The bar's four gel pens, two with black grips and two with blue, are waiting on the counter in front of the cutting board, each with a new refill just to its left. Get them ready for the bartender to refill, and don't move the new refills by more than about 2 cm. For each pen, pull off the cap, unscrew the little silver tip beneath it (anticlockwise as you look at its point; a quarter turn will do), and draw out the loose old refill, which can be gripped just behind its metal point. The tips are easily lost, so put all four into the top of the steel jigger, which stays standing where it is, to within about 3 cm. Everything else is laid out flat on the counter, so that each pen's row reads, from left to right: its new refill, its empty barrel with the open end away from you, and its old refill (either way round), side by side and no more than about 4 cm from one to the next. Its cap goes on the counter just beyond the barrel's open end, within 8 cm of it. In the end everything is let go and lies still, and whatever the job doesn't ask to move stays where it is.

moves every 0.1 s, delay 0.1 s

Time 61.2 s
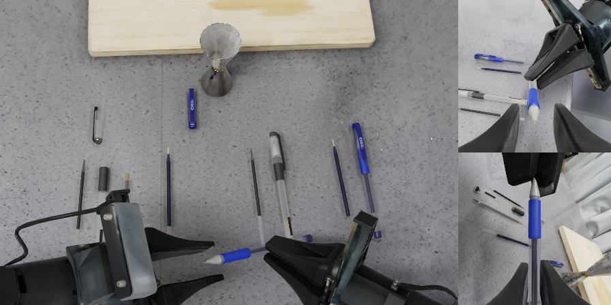C572 R519654270418530550515428568009 L506646265589540523526498403025

L500502501
hold
hold
L499502501
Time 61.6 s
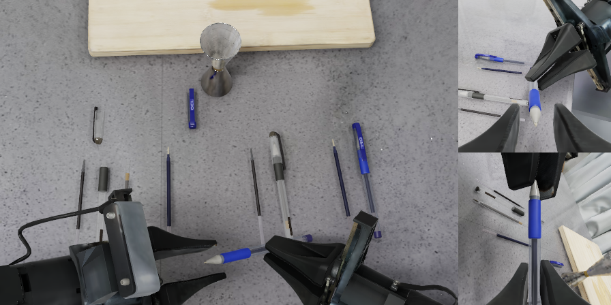C572 R519654270418530550515428568009 L507646265589540523526498404025

L499502501500499500475
L499501500500499500475
L499501500500500500490
L499502499500500500493
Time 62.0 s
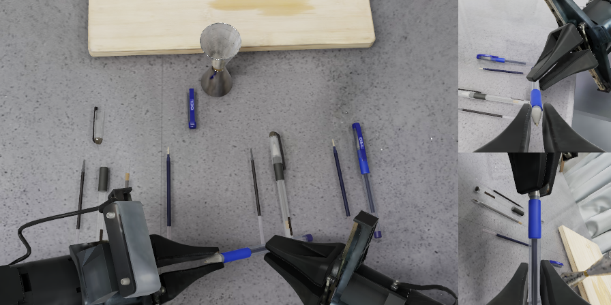C572 R519654270418529550515428568009 L507646265589540524527498404008

L499501499500500500493
L499501499500500500493
hold
hold
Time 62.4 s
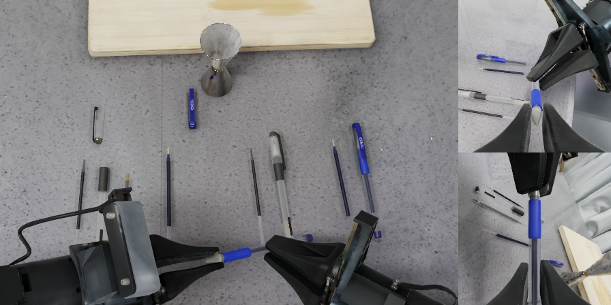C572 R519654270418530550515428568009 L507646266589540524527498404008

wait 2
L499501500484493497493
L499501500468486493493
L500501500451478489493
L500501500442474487493
L500501500438473486493
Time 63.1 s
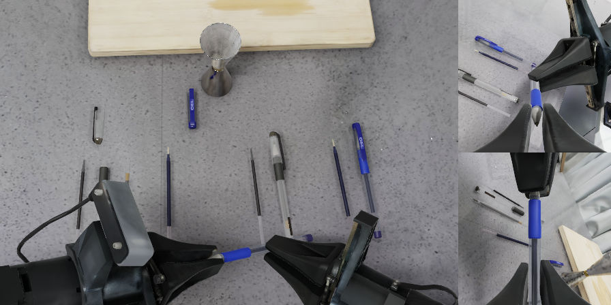C572 R519654270418530550515428568009 L507646266588540525541462417008

L500501500438472485493
L500501499438473485493
L500501499438473485493
L500501499441474486493
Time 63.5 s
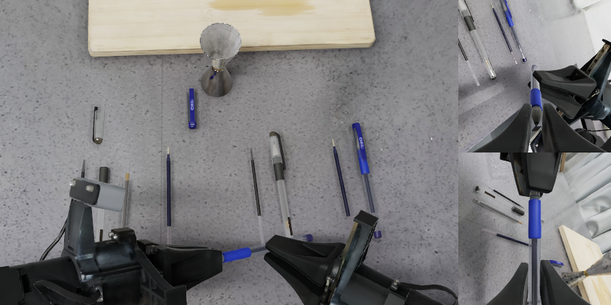C572 R519654270419530550515428568009 L506646268587542525547415478008

L500500499444476487493
L501500498460483491493
R499499499 L501500498475490494493
R499499499 L496497498489496497493
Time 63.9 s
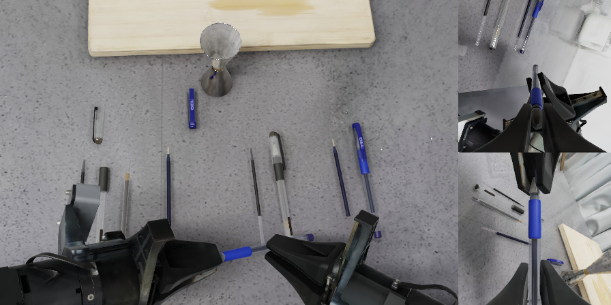C572 R519654270419530550515428568009 L505647269587543524531414539008

R499499499 L490494497496499499493
L485492496
L483491495499500500493
L489492505505502505493
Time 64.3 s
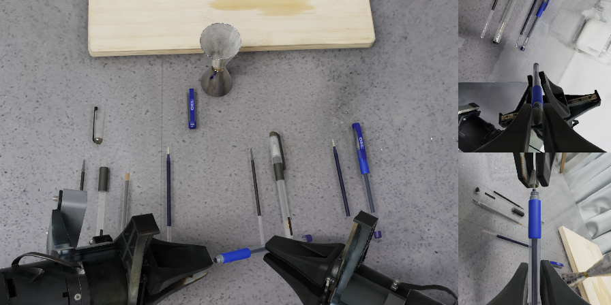C572 R519654270418529549515428568009 L502646268587543524529416545008

L495494515510504510493
L498492527517506515493
L499492536521506517493
L499493540523506519493
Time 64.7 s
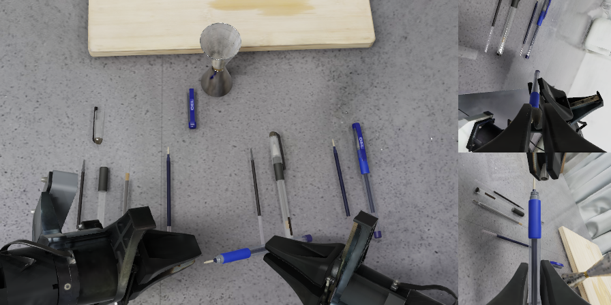C572 R519654270418529549515428568009 L500644273582551525543415531008

L498493542524506520493
L498492544526506520493
L499490544527506520493
L500488544527506520493
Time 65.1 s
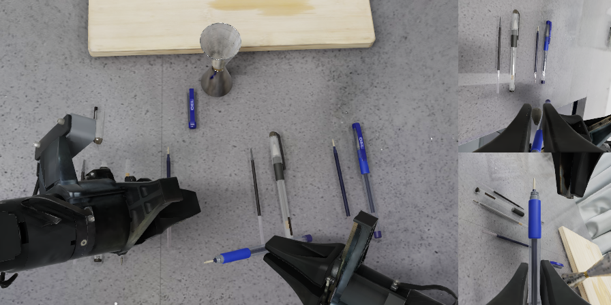C572 R519654270418529549515428568009 L500643283574561528561422509008

L500486546529506520493
L499484547530506520493
L500481548531506519493
L500478549533506519493
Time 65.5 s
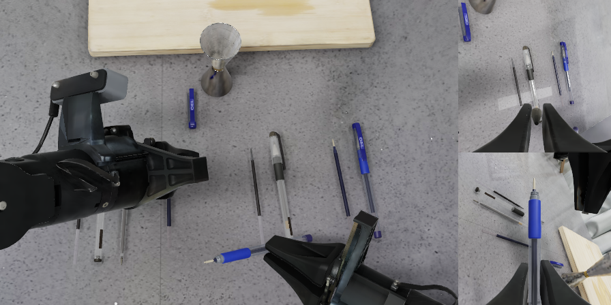C572 R519654270418529550515428568009 L501644293562570535578439485008

L500475549534507519493
L501472548533507518493
L501469548533508518493
L502468544533508518493
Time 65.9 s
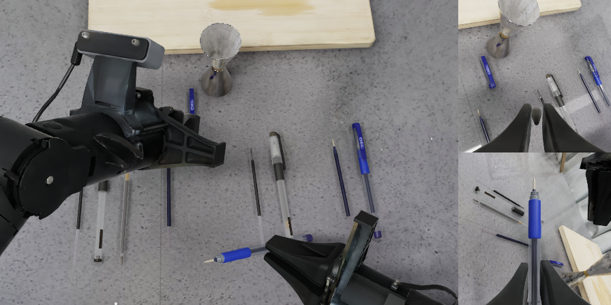C572 R519654270418529550515428568009 L501645303549575545586464464008

L503468540532509518493
L505469540528508514493
L508468542525507511493
L514471543519504506493
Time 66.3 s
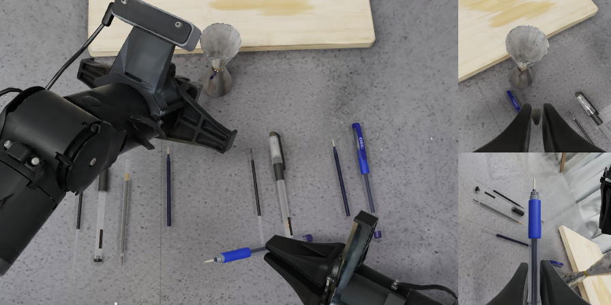C572 R519654270418529550515428568009 L501645312539575553586490450008

L519472542514502502493
L515470532513501498493
L508467521513501497493
L503464515514500496493
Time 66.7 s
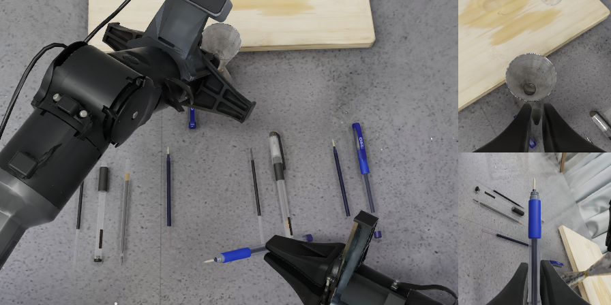C572 R519654270418529550515428568009 L506648321536578552585496447008

L502461514515500496493
L502461514515500496493
L502461514515500495493
L502465513514500496493
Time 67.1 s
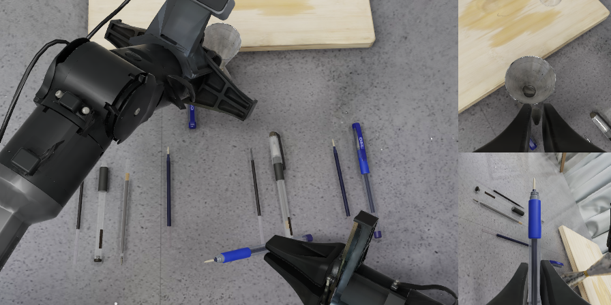C572 R519654270418529550515428568009 L506647321536577553584497446008

L502472510511500496493
L502481507508500497493
L502490504504500498493
L501496502
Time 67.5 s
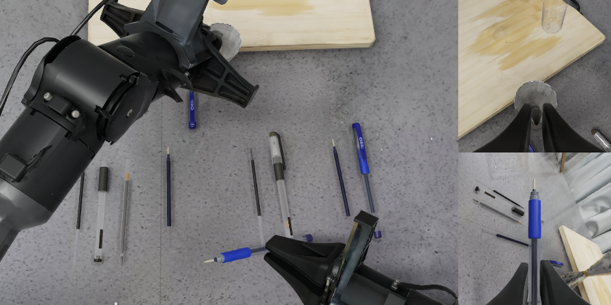C572 R519654270418529550515428568009 L506640324538570560584500446008

hold
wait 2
L503507505498500502493
L506513509496500503493
L507521511493500505493
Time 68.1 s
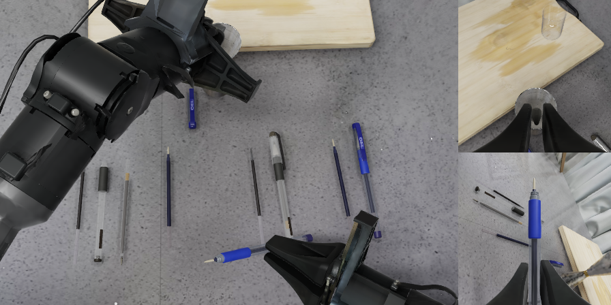C572 R519654270418529550515428568009 L507639325539569561584500446008

L507528511491500506493
L504529507491500506493
L502526503491500506493
L499523500492500506493
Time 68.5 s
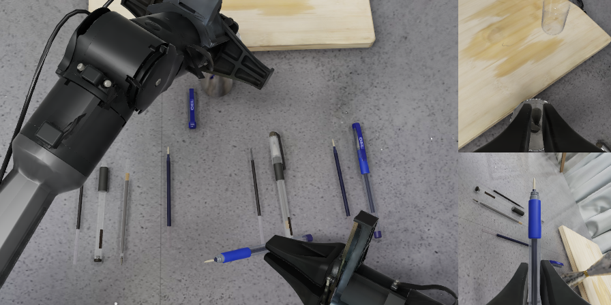C572 R519654270418529550515428568009 L510645330536574556584500446008

L498521499492499505493
L497515498494499504493
L497510497495499503493
L497506496497499502493
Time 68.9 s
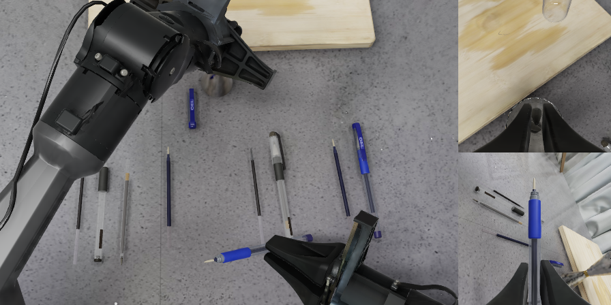C572 R519654270418529550515428568009 L511650330533578552584501446008

L497505496497499501493
L497505496497499501514
L497504496497499501507
L497504497497499501500
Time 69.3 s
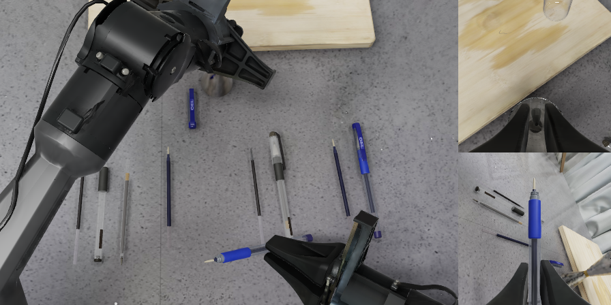C572 R519654270418529550515428568009 L510650330533579552584501446013

L498503497
L499501498
hold
R498503501504504496491 L500494500502500499500
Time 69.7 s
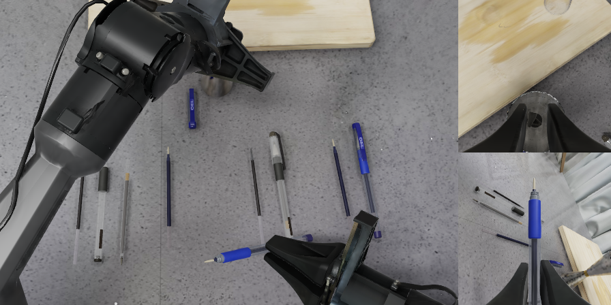C572 R519654270418529550515428568009 L510651329532580551584500446015

R497506503507508491491 L500487501505500497500
R496510506508512483491 L500482501506500496500
R497513509506514478491 L501478502508500495500
R500514510498514475491 L494477491509500494500
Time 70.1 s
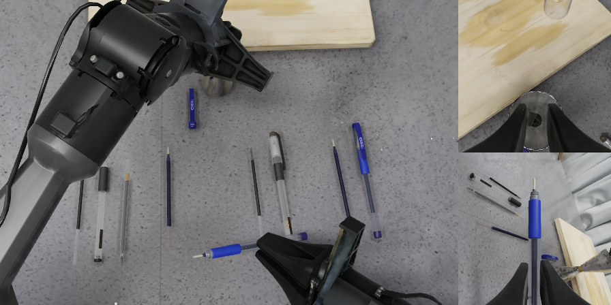C572 R517656271427535558512422562009 L510648329533578553584500446015

R500511511491512475491 L487479481510500494500
R503508512488511481491 L484489470510507498500
R500509505487504486491 L491493479508507499500
R499511503481501488491 L491501476507513503500
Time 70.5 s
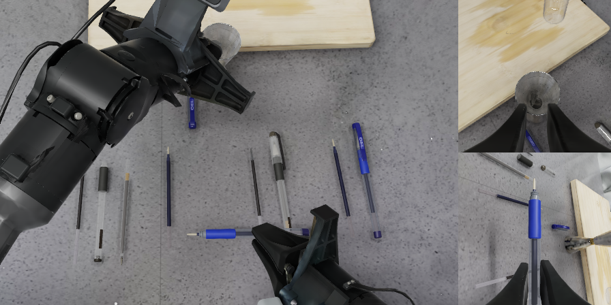C572 R517659275447556564505427568009 L505643322537572558583502445015

R496511501475497490491 L490513467505519506500
R495511501471496493491 L486522456505525510500
R496510501474495496491 L483526453506528512500
R498509501477495499491 L483528452506529512500
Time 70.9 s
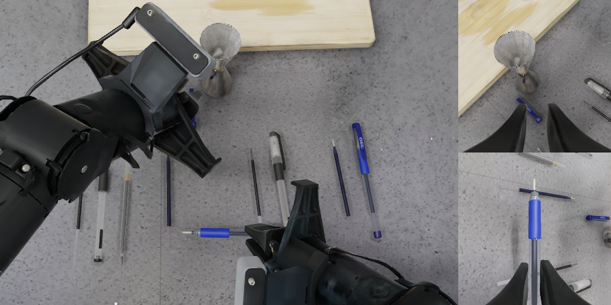C572 R515663275453577543502451587009 L500646308543573552568511428015

R501506501486496499491 L482528452506529512500
R503503499494496498491 L482528452505529512500
R505501498499497498491 L482528452505529512504
R506501498501497497491 L482529451504528513500
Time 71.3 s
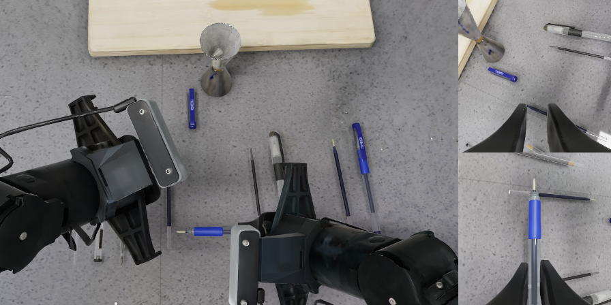C572 R514664276451582530500466594009 L492653288550576542533528410016

R505501499501498497491 L487529456502526512500
R505501498500498497491 L492530462501523511500
R505501498500498498491 L507531478499514507500
R504500499 L520532490497507503500
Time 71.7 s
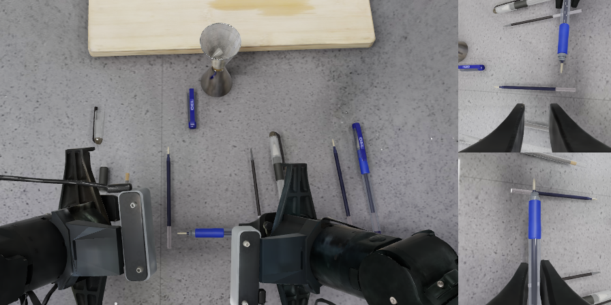C572 R514665276452583529499467594009 L487657276550579535507537407018

R502499500 L520526497496502501500
L512523500495500501500
L506521499494499501500
L504520498494499501500
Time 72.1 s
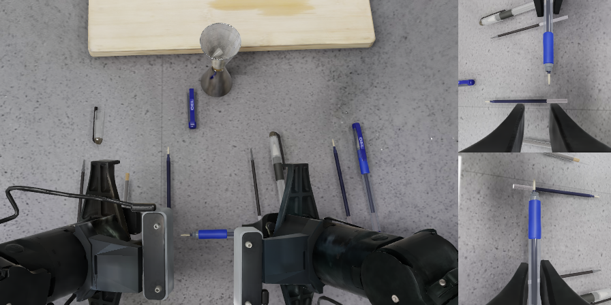C572 R515665276453583528498467594009 L491660275551579535502540408018

L503520498494499502500
L503519498494499502500
L503515498495499501500
L502509499497499500500
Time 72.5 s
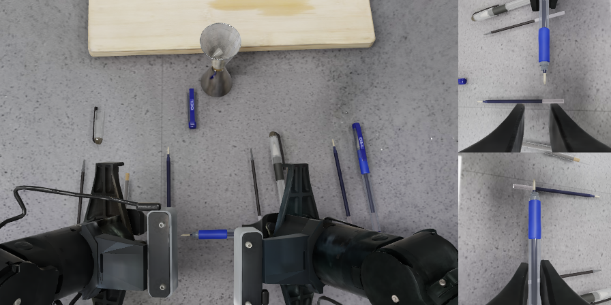C572 R515665276453583528498467594009 L491663275550580533502537407018

L501503499
hold
hold
hold
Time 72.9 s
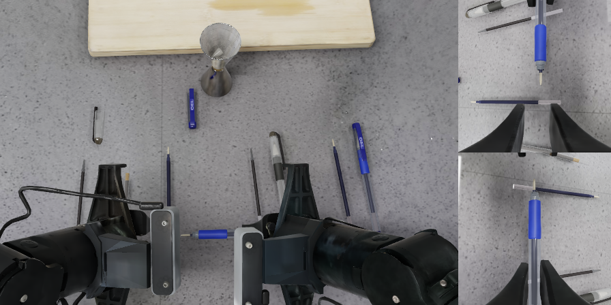C572 R515665276452583528498467594009 L492665274550581532502535407018

L505504500
L511507501
L514509503
L515509504
L513504504
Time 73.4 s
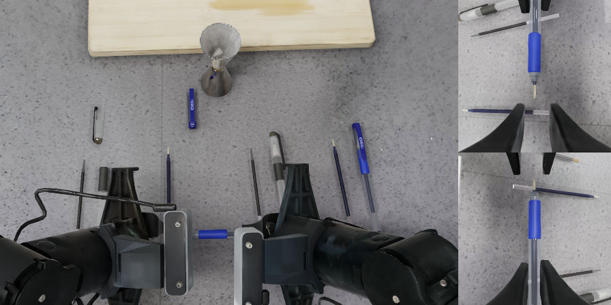C572 R515665276452583528498466594009 L495668274550581530502534406018

L512499504
L508495504
L505493505
L503493505
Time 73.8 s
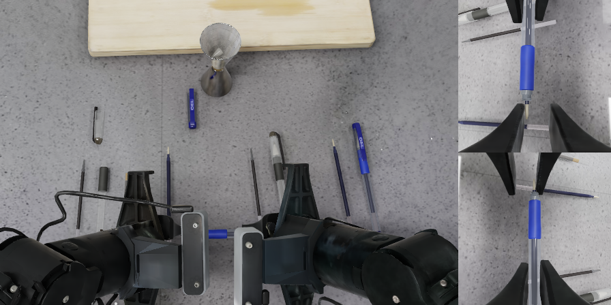C572 R515665276452583528498466594009 L498670274549582530503533405018

L502493505
L501493505
L501493505
L501494504502500499482
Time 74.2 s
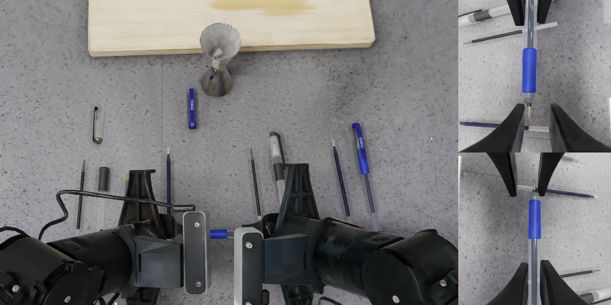C572 R515665276452583528498466594009 L499669274549582530503533406018

L500496502501500499482
L500498501501500499495
hold
hold
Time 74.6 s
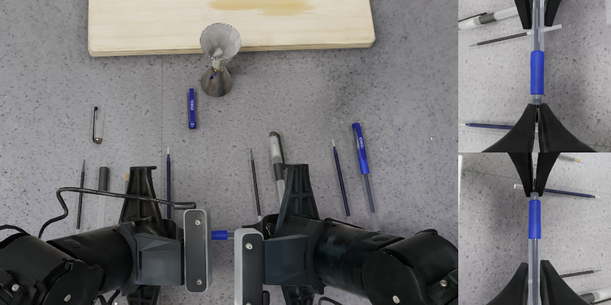C572 R515665275453583528497467594009 L499669275550581531503534406001

hold
hold
hold
hold
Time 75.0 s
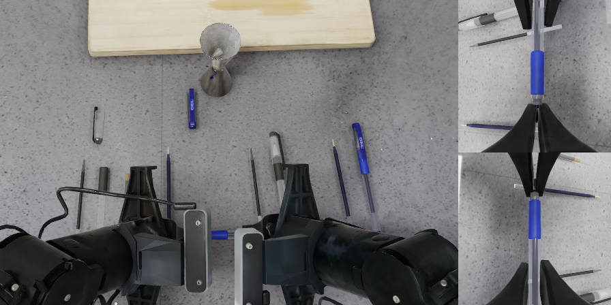C572 R515665275453583528497467594009 L499669275550581531502535406001

hold
R510500500 L489501500
R520501500 L478502500499500501499
R528502499 L470504499
